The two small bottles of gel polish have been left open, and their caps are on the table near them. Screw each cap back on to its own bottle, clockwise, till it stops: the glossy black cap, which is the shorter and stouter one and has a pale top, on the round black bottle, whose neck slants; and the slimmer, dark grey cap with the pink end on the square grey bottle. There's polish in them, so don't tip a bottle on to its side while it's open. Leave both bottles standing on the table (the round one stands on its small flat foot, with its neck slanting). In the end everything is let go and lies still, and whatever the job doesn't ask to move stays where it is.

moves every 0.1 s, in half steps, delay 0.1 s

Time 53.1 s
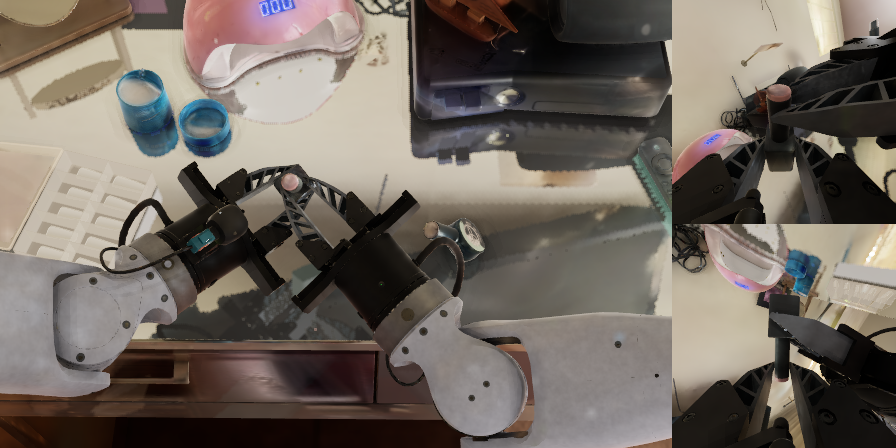C561 R484679355436489576425533442016e592646295 L488692362570516570562535430027e401616297

hold
hold
R500500500500500500518
R500500500500500500518
R500500500500500500514
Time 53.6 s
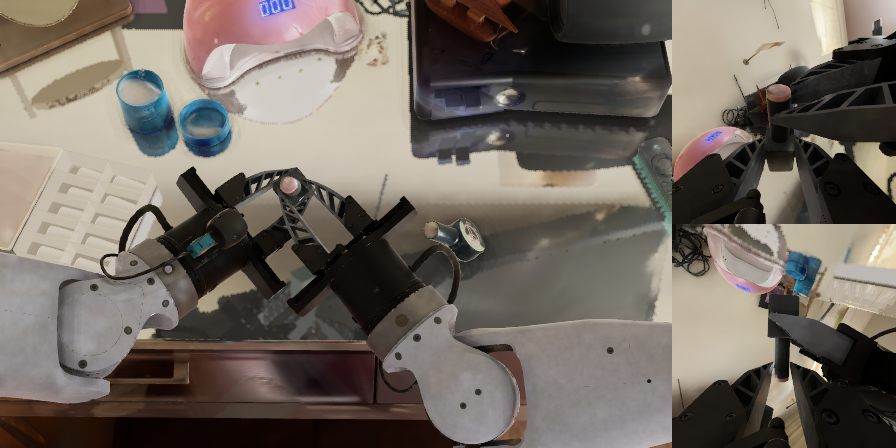C561 R484679355437489577425533443031e592647295 L488692362570516570561536430027e403615298

hold
hold
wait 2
R498500498500486494500 L500502500500512506490
R498500498499472486500 L502502498501524512490
R508496506501470482500 L498500502503526516490
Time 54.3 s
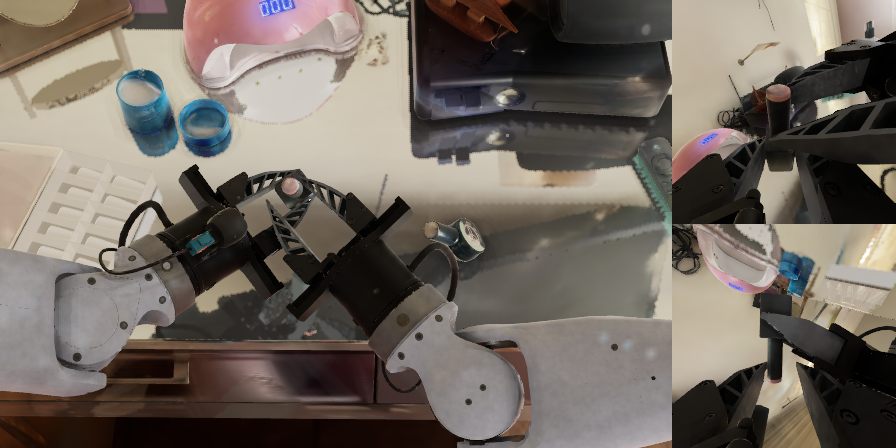C561 R483680354428493570433535435033e593644295 L488692362575519563554538425027e404613299

R510494507503470482500 L500498502501528516490e519464511
R510494507503470482500 L498498500501528516490e521466513
R510494509501470482500 L498500502503528516490
R510494509501470482500 L498500502501528514490
R509494511503470482500 L498500502501528516490
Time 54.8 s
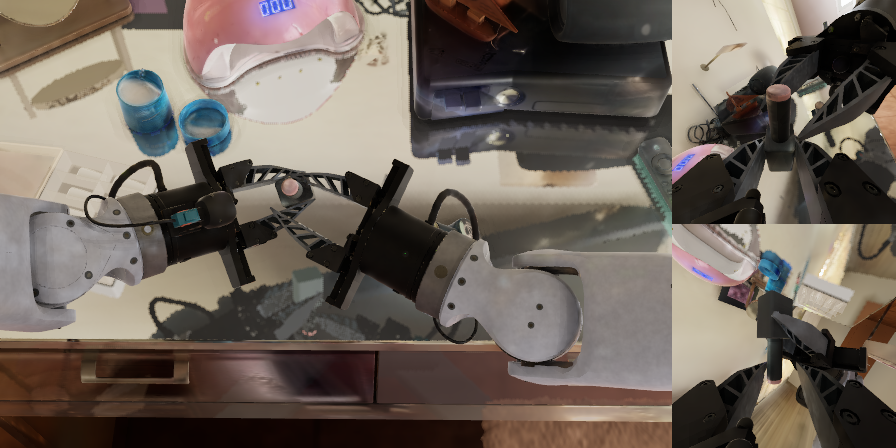C561 R483680353411506545462543418033e598633295 L489693361586530542527544414027e407607300

R507494510503470484500 L498500502503528516490
R505494510503470484500 L500502500501530516490e510496507
R504494508503482490467 L498502502501516510490e500502500
R502492508502496496467 L498498508
R500498500500500500482 L498502498
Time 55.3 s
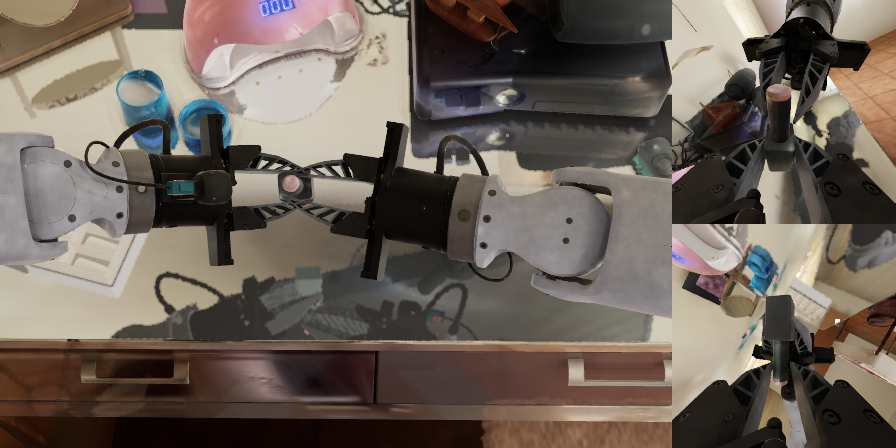C561 R484679355405515528482547414016e598627297 L489692361589538527507547412027e410604302

R500500498500498500485 L498502498
R500500498500498500485 L498504498
R500500498500500500485 L498502500
hold
hold
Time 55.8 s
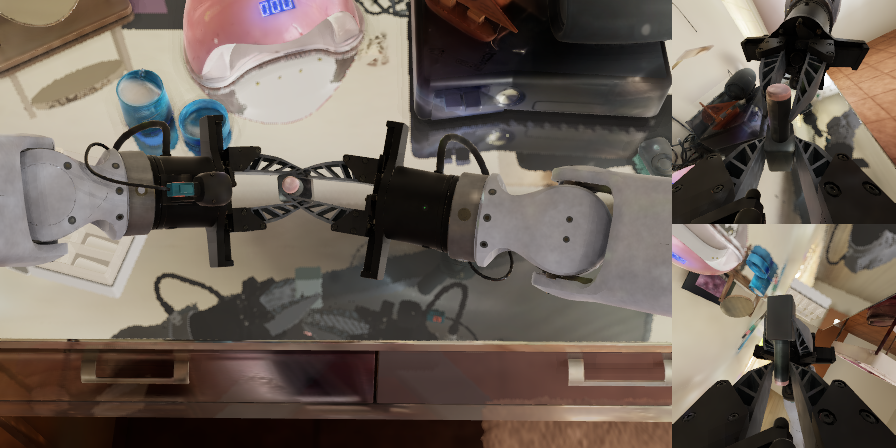C561 R484679354405515528482547414016e598628297 L489692361589538527507547412027e409605302

hold
hold
R500500500502512506490 L498500502498488494490
R500502502501526514490 L498500504499476488490
R498504496499532518490 L498502500499472484490
R500506496497532518490 L498502498499472484490
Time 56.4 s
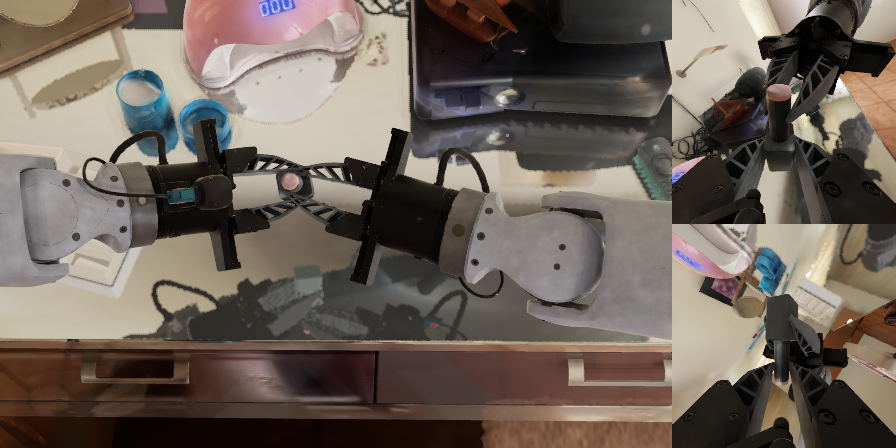C561 R484679355410508542466547418016e598631296 L489692362587531539522546414027e407607300

R500504496497532518490 L498502500497472484490
R500506496499532518490 L498502500497470484490
R498506498499532518490 L496502502499470486490
R498508498497532518490 L496502500499470486490
R498506498499532518490 L496502502499470484490
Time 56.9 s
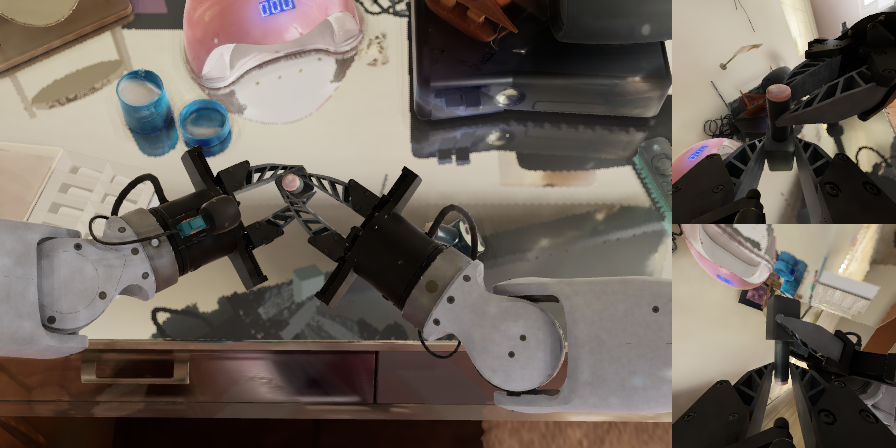C561 R484679356426494567437539433016e596640295 L489691362577520561550541423027e404611299

R498506496499532518490 L496502500497470484490e513518515
R500500500500500500490 L500500500500500500490
R500500500500500500490 L500500500500500500490
R508490506504508502490 L500490508502494496490
R500504500498506504490
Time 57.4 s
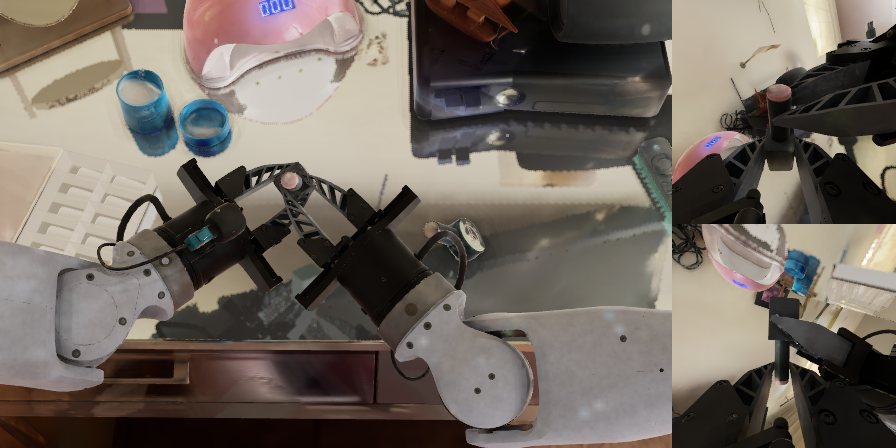C561 R484678356434489575427535441016e593645295 L488691363571516569560537429027e405613300

hold
Le492506494
Le492506494
hold
hold
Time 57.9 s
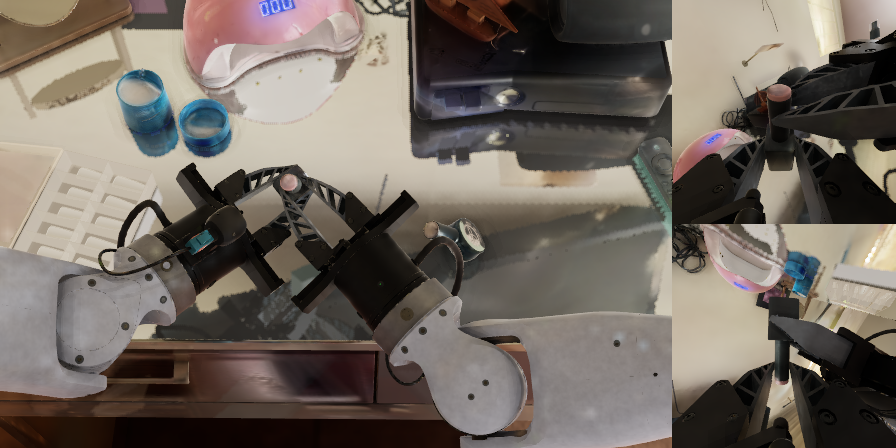C561 R484679356434490575427535441016e592646296 L488691362571516569560537429027e404614299

hold
R502500502500504502490 L500498502500496498490
R502500502502510504490 L500498502500492496490
R500500500500500500490 L500500500500500500490
R500500500500500500490 L500500500500500500490
R504494502 L502496502
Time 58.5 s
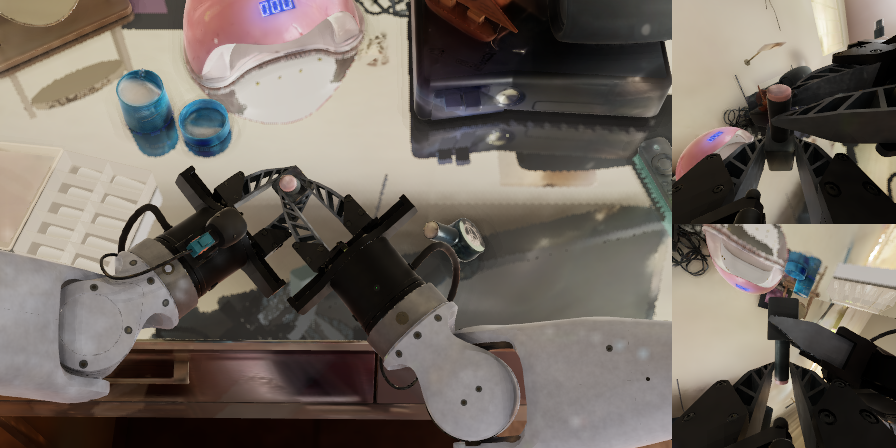C561 R484679356436489576425534442016e591647296 L488691363570515570562536430027e404615299

hold
hold
hold
R500500500500500500518
R500500500500500500518
R500500500500500500514
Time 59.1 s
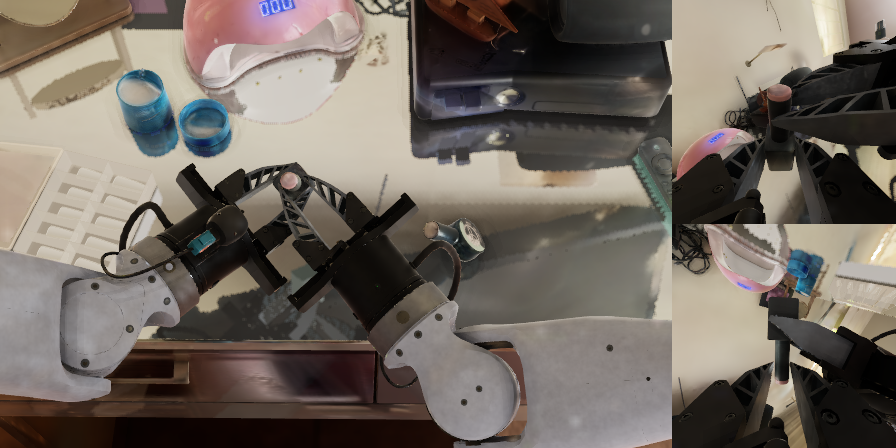C561 R485678356437488577425534443031e592647296 L488691363569515571563536431027e404615299

hold
hold
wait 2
R509494488 L494516496490498499490
R517486479 L488532491480496499490
R532478464 L485532489474496498490
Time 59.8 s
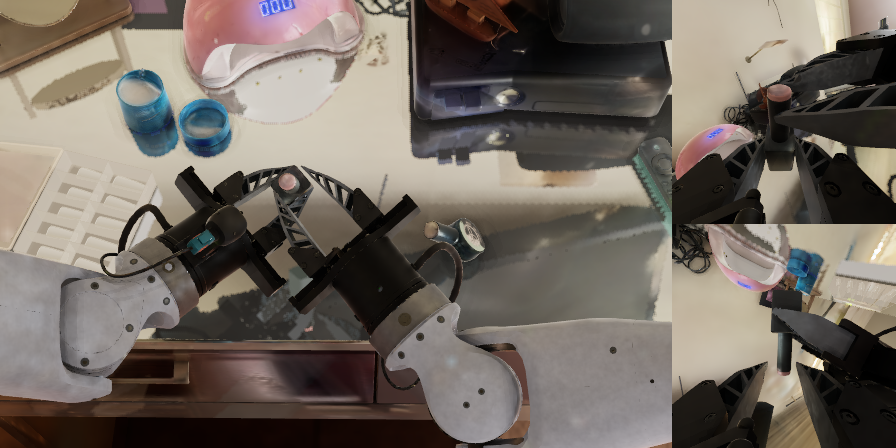C561 R486677354437488576425533443032e594646294 L487695362568520570564531430027e404614299

R543470456 L484526491470494498490e510470505
R538474462 L488516495478494499490e514470509
R540474462 L494516492478496501490
R543470456 L490522491472492498490
R538474462 L490516493478494499490
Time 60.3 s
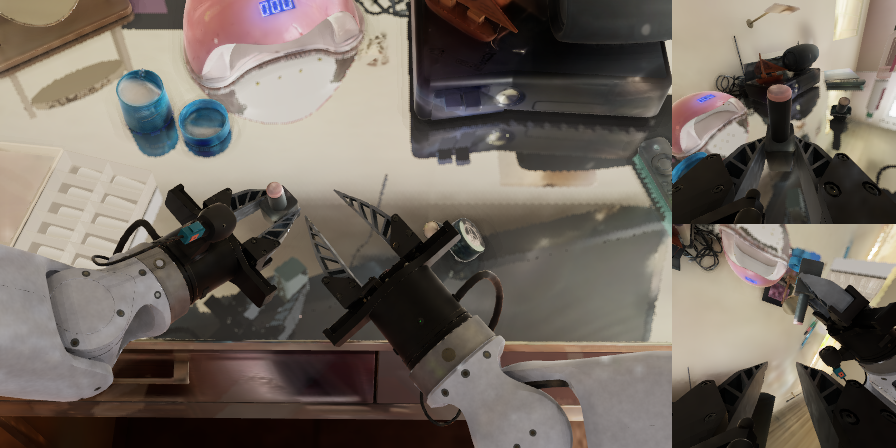C561 R495670343436488576425533443032e602642287 L483702360564537568569512428027e405610300

R523486483 L490528495482494499490
R508496498 L490538495482492499490e517502515
L492542496484494499490e521502519
L498534496488498501490
L498518498492498502490
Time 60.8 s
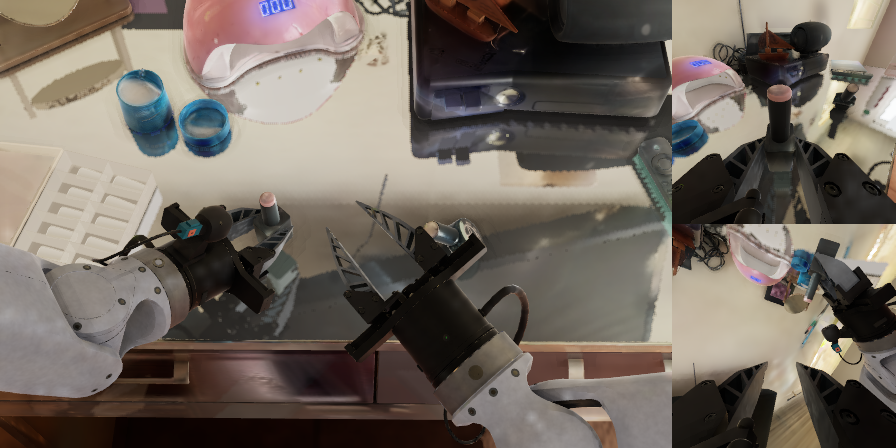C561 R497669340437488577425533443032e606640284 L481710359560546565573501431027e407610301

L500514498
L502514500
L500518500e523504517
L500514500e525500519
L500514500
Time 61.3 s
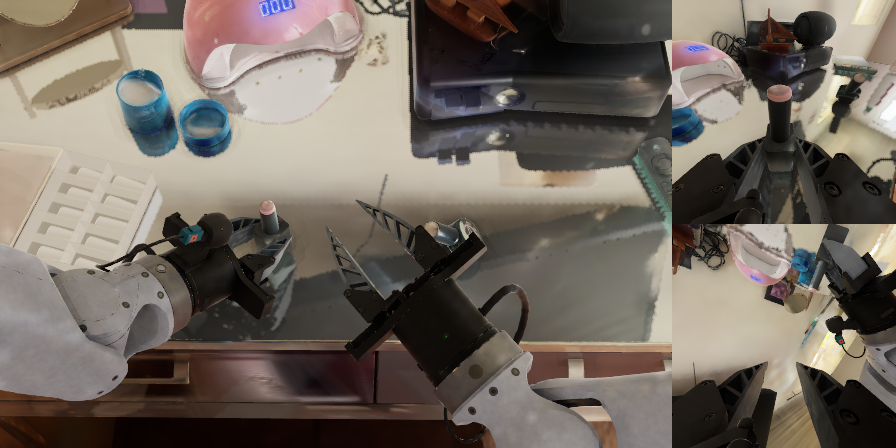C561 R497668340437488577425534443032e606640284 L481714359560547564573500432027e409612303

L500510500
L500510500
L502510500
L502508502
hold
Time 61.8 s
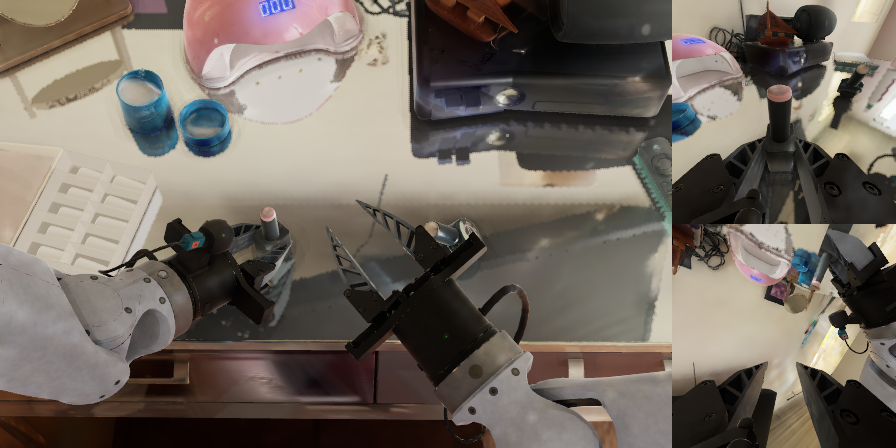C561 R497668340437488577425534443032e606640284 L481716359560547564573500432027e411613305

Le510498507
Le510496507
hold
L496502498
hold
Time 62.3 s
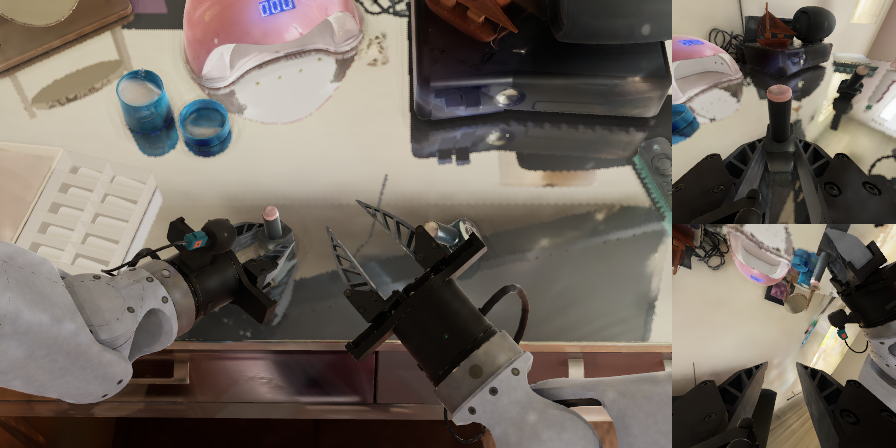C561 R497668341437488577425534443032e606640284 L481716359560547564573500432027e412613306

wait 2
L498502498500500500525
L500502498500500500525
L500500500500500500521
L504496502
L504496502
L502496502
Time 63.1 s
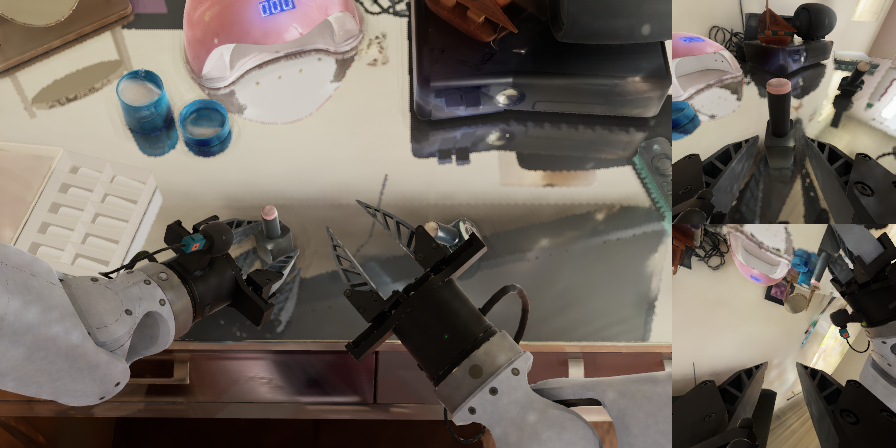C561 R497668341437488577425534443032e606640284 L480717359560548564573500432050e412612305

hold
L494486494
L489476487
R500500500500500500540 L475460477500500500532
R500500500500500500540 L470452472500500500532
R500500500500500500536 L471454474500498500519
R500500500500500500517 L485472487
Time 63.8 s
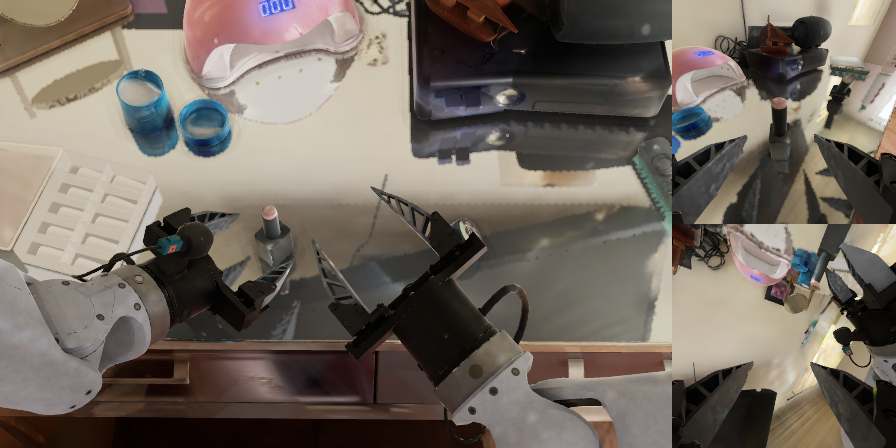C561 R497668341437488577425534443076e606640284 L476707353560547564573500432081e407605300

R500500500500500500506 L489478489
L487478487e474488470
L485478485e472488468
L486480491
L490486491
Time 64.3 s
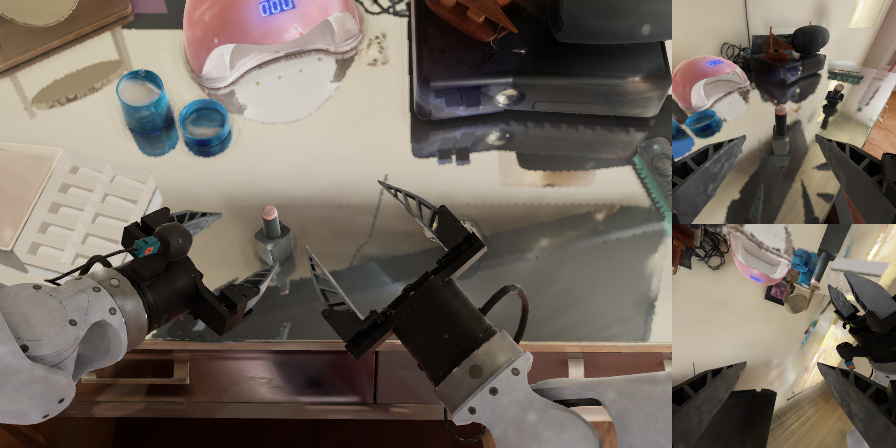C561 R497668341437488577425534443082e606640284 L473702350560547565573500432081e402601294

L494488492
L494490492
L494492494
L494492496
L496492494
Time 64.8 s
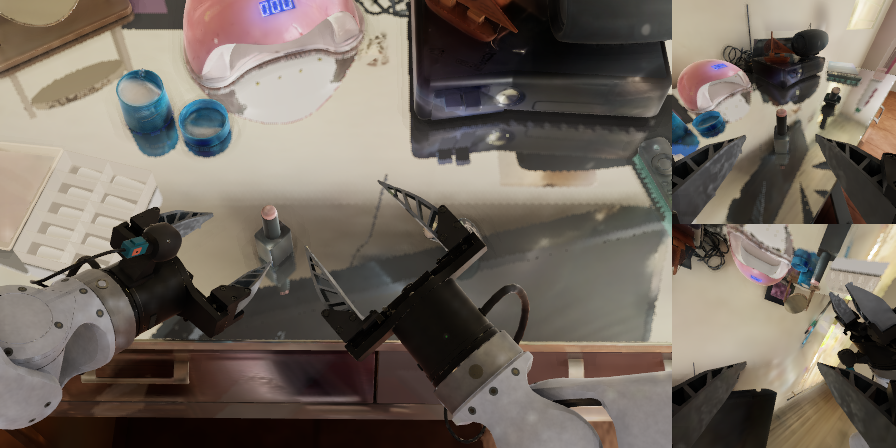C561 R497668341437488577425534443082e606640284 L471700349560547565573500432081e401598292

L496494494
L498498496
hold
hold
hold
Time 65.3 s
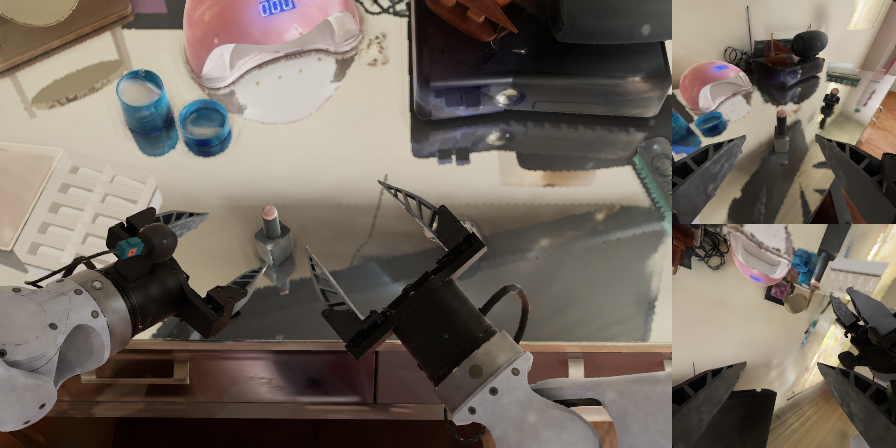C561 R497668341437488577425534443082e606640284 L471699349560547565573500432081e400598291

hold
hold
hold
hold
hold
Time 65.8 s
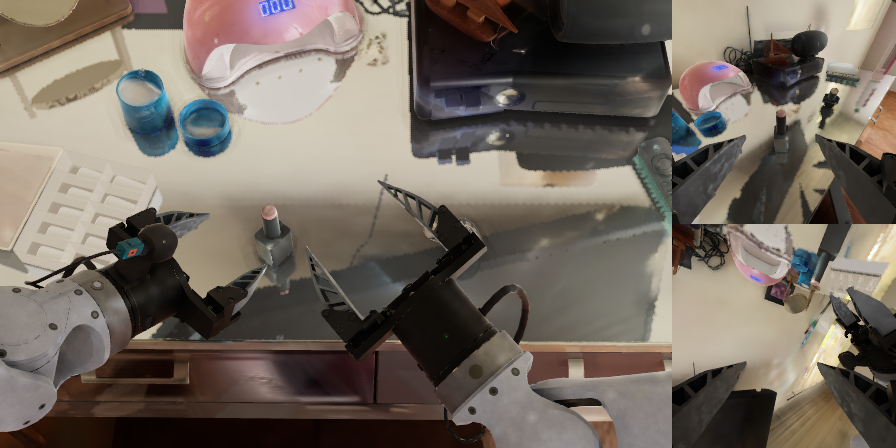C561 R497668341437488577425534443082e606640284 L471699348560547565573500432081e400598291

hold
hold
hold
hold
hold
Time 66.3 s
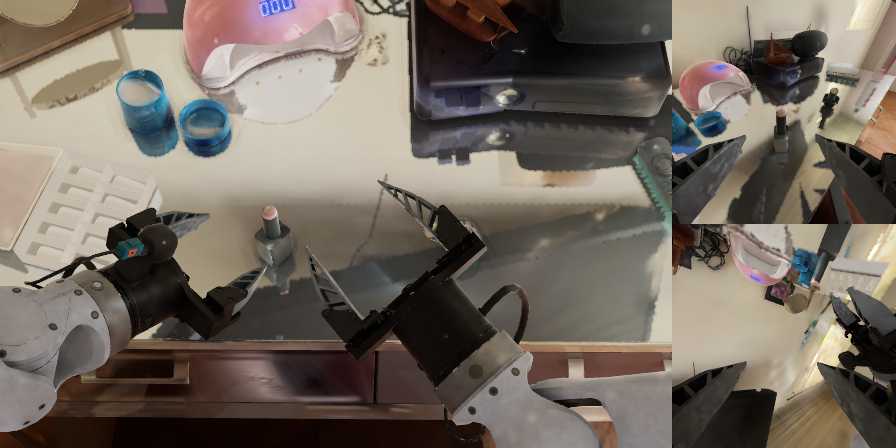C561 R497668341437488577425534443082e606640284 L471699348560547565573500432081e400598291

done
